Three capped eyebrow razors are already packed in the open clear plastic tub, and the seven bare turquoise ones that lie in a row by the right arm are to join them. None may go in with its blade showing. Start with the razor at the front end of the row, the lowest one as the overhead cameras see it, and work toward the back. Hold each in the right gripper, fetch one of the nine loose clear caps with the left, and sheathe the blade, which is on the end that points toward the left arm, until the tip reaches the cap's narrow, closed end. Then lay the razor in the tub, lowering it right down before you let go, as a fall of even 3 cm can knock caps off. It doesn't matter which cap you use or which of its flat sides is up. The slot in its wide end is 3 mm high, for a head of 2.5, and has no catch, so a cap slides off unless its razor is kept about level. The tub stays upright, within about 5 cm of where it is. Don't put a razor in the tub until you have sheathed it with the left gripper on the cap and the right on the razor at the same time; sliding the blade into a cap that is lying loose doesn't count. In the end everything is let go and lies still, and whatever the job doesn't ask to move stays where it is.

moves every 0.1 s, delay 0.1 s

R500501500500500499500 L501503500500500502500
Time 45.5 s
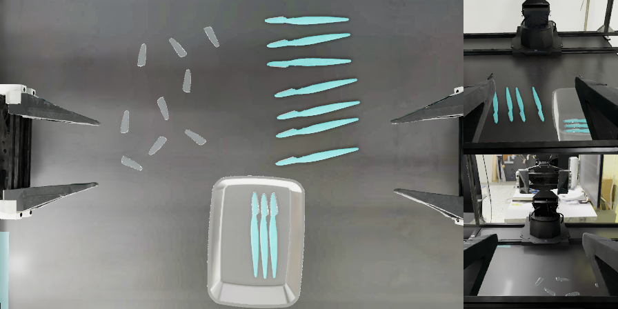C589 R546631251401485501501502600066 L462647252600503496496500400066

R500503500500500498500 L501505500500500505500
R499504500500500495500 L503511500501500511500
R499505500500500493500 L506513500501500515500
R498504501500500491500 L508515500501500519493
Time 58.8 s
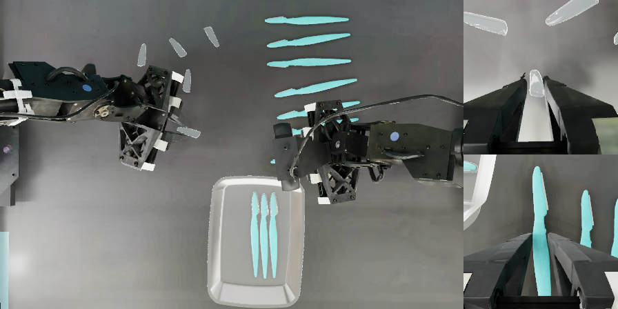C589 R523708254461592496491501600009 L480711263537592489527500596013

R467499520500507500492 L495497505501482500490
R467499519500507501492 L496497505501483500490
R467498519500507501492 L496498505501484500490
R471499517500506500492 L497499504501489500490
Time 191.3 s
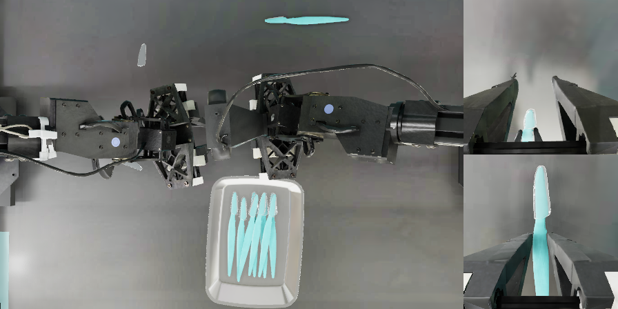C589 R506700261466594499502502600009 L488708261538592508480500598028

R494481484501519501492 L476500494500486500500
R493482485501519502492 L479501494501486500500
R493485485501519502492 L480502496501486501505
R493488486501520502492 L481502496502486501505
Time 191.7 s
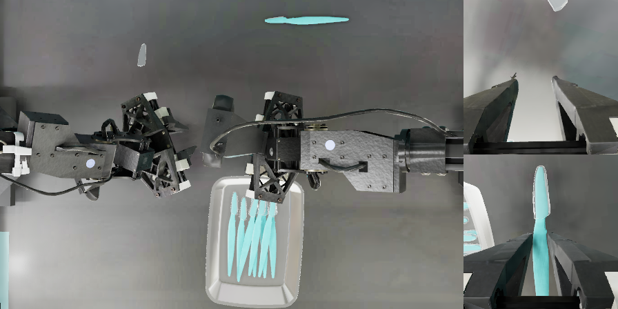C589 R505696255467594508529502596009 L481708260536592515460501592030

R494491485501520502492 L481503496501485501500
R494494486501520501492 L481503496501486501500
R495497486500519501492 L482502497501486501500
R496500486500519501492 L481503497501485501500
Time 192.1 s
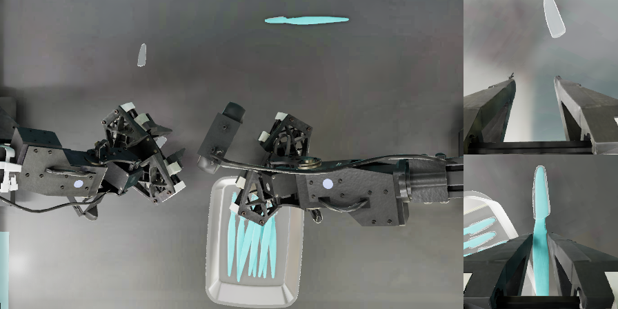C589 R504692250468593516554504584009 L475709259532592521442501582032

R496502486501520500492 L482503496502486501500
R496503486501520500492 L483503496501487501500
R496503486501520500492 L485502497501489501505
R496503486501520501492 L486503498501490501505
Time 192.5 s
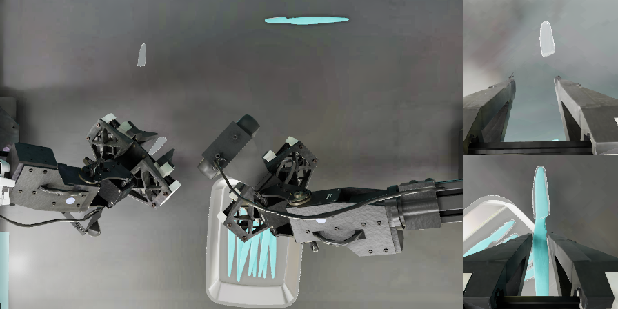C589 R504692245472593523575506566009 L469710259527592527428500569034

R496504487501520501492 L489502499501493501500
R496503486501520501492 L491502499501496501500
R496503486501520500492 L494502499
R496503486501520500492 L496501499
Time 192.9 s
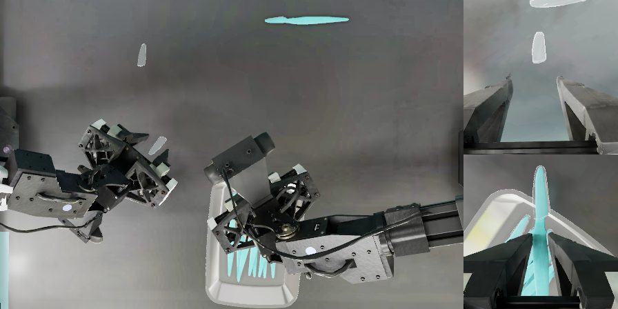C589 R504692240477593529590508543009 L467710258525592529423500564036

R496502486502520501492 L496501499
R496503487502520501492 L497501499
R497503486502520501492 L497501499
R497505486502520500492 L498501499
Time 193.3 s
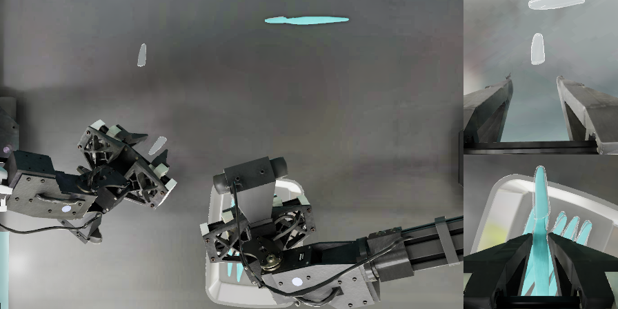C589 R504692235484593534598510517009 L467710258524592530423500564036

R497507486502521500492
R497510487502521501492
R497516486502520501492
R498522487502518500492
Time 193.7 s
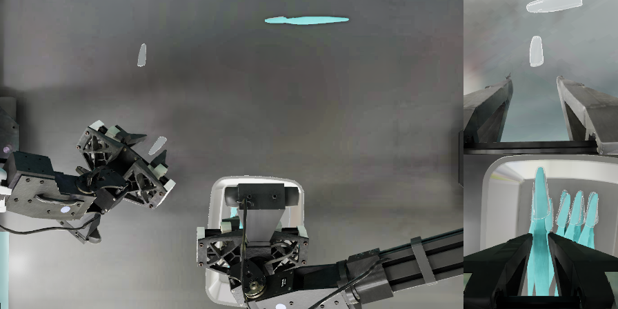C589 R503695229492592538599513490009 L466710258524592530423500564036

R498526491502513500492
R499528495502508499492
R498520498502504500492
R498517500
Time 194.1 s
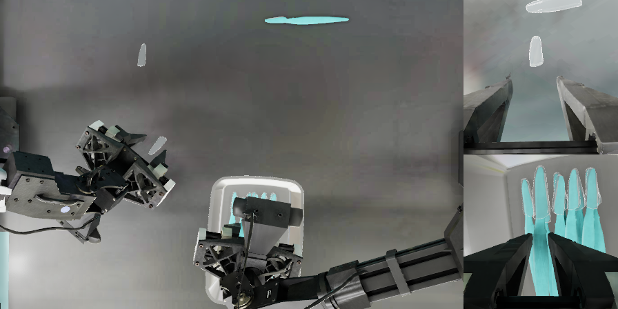C589 R504703226497592539597513477009 L466710258524592530423499564036

R498516501
R499516502
R501515503
R502515504
